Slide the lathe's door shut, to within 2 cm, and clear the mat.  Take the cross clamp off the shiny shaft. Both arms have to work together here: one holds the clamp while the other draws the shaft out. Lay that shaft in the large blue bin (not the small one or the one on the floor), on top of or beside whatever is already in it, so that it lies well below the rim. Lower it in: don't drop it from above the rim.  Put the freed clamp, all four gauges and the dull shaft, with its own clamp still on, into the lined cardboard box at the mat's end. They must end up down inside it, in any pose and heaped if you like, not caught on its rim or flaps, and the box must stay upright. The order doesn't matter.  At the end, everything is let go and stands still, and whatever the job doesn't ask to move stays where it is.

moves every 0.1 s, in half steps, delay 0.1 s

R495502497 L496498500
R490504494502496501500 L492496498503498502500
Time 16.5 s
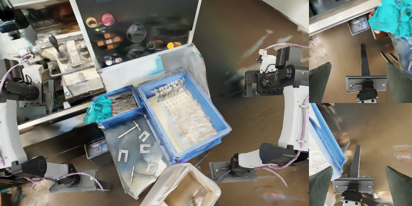C563 R603670349497589546600501504087 L383669339499589546600499503087

R475508488504492500500 L478490494507496504500
R461506483509486500500 L465486492510494506500
R442504472512480500500 L448472487520492509500
R430506465513476501500 L442462481525492512500
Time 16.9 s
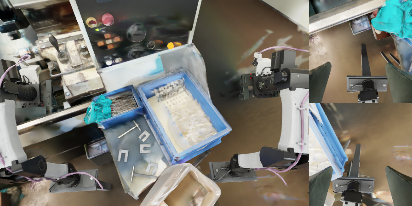C563 R599673347495589545600501510087 L379670339497588547600500506087

R422510463512474502493 L438454475527492513500
R423512462511476501493 L440454476529496514500
R430512465510480503500 L445460479525498512500
R430510465508480502500 L445460479526500510494
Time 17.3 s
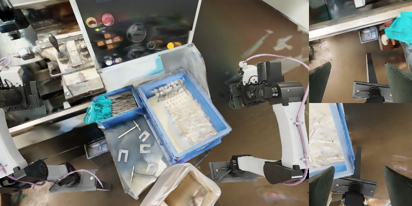C563 R586675340486586548596501527081 L368665336487582556599505516087

R431508464508480502500 L444458478528500511494
R426508463509480500500 L442454477530500512500
R450506474506488501500 L466462483524504511500
R450504474506490501493 L468460484524506511500
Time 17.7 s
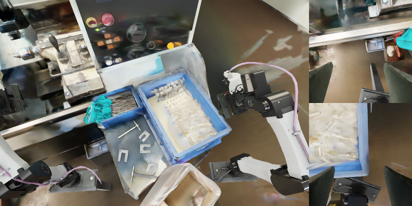C563 R573678334477585548590500543081 L356661332479574564597507523082

R443504471504488500493 L459458484525504512500
R429506463504482500500 L445452479527502513500
R450502474506490501500 L467458486524506511500
R452502475506490501500 L467454489525506512500
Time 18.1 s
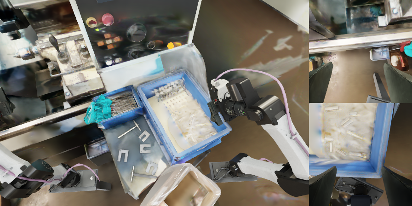C563 R563679328472585545584499554074 L346657328474566570596508528082

R445500471504488500500 L458448488527506513500
R431500464504482500500 L445446483529502514500
R446500477504488500500 L463452493524506514500
R445498479503490499492 L462450499524506514495
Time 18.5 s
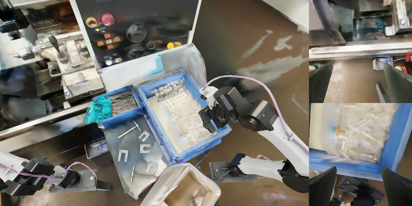C563 R553680321467585542577498564074 L337653325468557576594509533082

R438496475503486499492 L454446500526504515495
R425492467502482501500 L438442495529500514500
R441484478503488504500 L458450497524500511500
R439480477503488504500 L461448501524500511500
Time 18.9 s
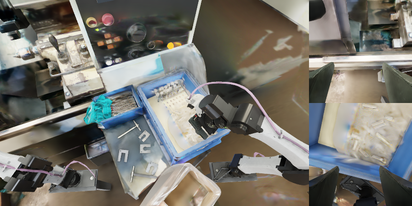C563 R544683315466587536568496573066 L327648323463546581593510536077

R431478473503484504500 L456440505527498513500
R420480462501480503500 L443440503531494510500
R441484474501486503500 L460458503523496504500
R442488472499486502493 L463466505522496498500
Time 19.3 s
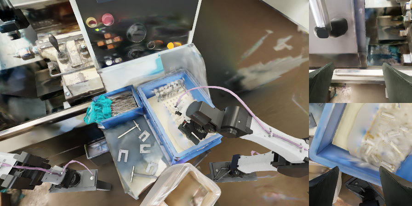C563 R533682310462587531559496581066 L317641323457532584590514541077

R436490467499484502493 L456464510522496501500
R421494456498478499500 L444460510526492503500
R441496467498484499500 L460472505519494499500
R441500467497486501500 L470482504516494495495
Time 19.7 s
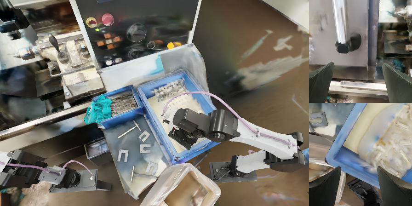C563 R524683304462589526549496587060 L308635325452521585588514546077

R436502462496484503500 L469480506515494497495
R423506453496480503500 L464478507516494500500
R438506463496484503500 L470486504513494498500
R438510463496484503493 L477492501509494496500
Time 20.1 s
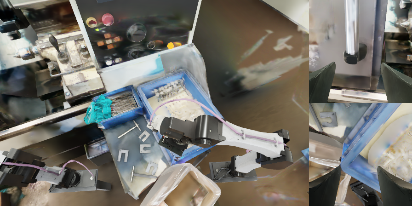C563 R515686298463590521540495591060 L303632327450513586587511549073

R433514460496484503493 L482492499508494498500
R421522453496480503500 L482488499507494499500
R438520463496484503500 L487492499505496498500
R444524464496484503500 L489496499
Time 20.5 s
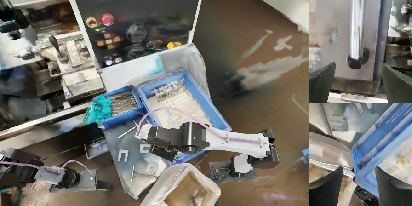C563 R506691292464592516533496594053 L301631327449511585586509550073

R441526462495484504500 L492492498
R431536455496482503500 L495490497
R446530465497486501500 L497488496
R451536465497488501493 L497490496
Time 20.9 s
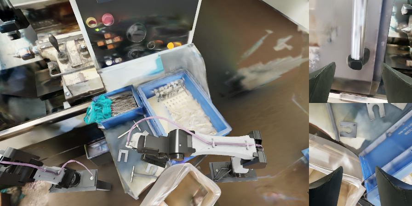C563 R499698287465593513526497597053 L300632327449511585586507551073

R446538465498488503493 L497492496
R442550461496488503500 L497492496
R457542467497490498500 L499494497
R460548469497492498500 L501494498
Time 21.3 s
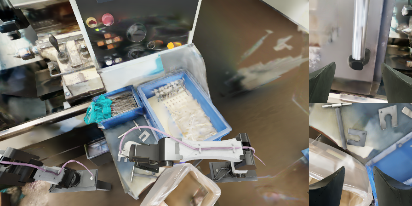C563 R492706283465593510521497598046 L300632327448511585586507551073

R456548468497492501500 L501494498
R452552466497492501500 L500494500
R464548471498492499500 L502494501
R468538475497494501500 L502494501
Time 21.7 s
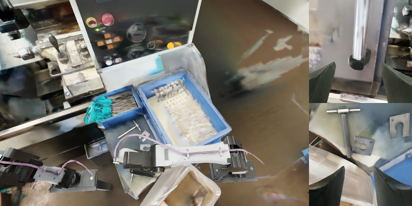C563 R487715279467594508518497598046 L299631327448510585586507551073

R472528477496494503500 L502496501
R475526479 L502496501
R477528480
R478524481
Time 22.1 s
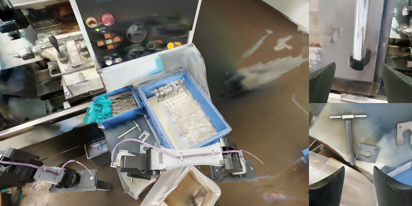C563 R484720277467594507516498599046 L299631327448510585585507551073

R481520480
R483520481498496499500
R482520483
R479518484
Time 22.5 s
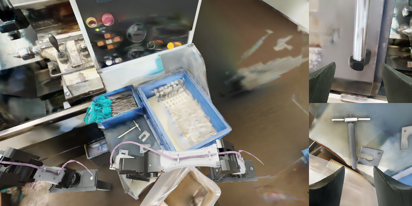C563 R483723276469595507515498599046 L299631327448510585585508551073

R478508486
R478500486499498506500
R479494488498498508500
R479494488497498505500
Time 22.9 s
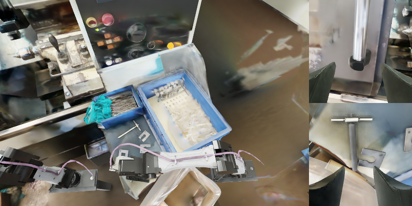C563 R483725275470595507514497599046 L299631327448510585585508551073

R484496488
R484496488
R490498490
R492498493
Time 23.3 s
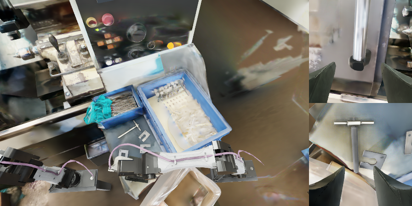C563 R481725274469595506514498599046 L299631327448510585585508551073

R495500497
hold
hold
hold
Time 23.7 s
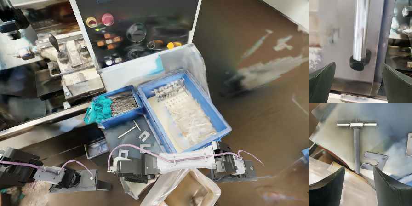C563 R481725274468595505513499599046 L299631327448510585585508551073

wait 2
R498506499 L496500507
R497514498 L492502514
R497536496 L481504530
R501558494 L470506550
R512574495501500494500 L465508558500500500495
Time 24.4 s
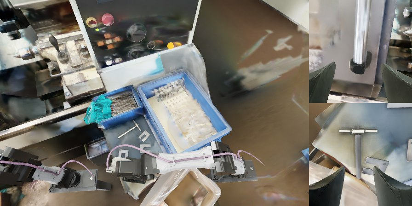C563 R477726273464593505513500599046 L298630329448510585585508551073

R523576497501500489500 L465510554500498500495
R523566499501500489500 L471508543
R522548498500500491500 L480502532
R521542500500500491500 L483498527
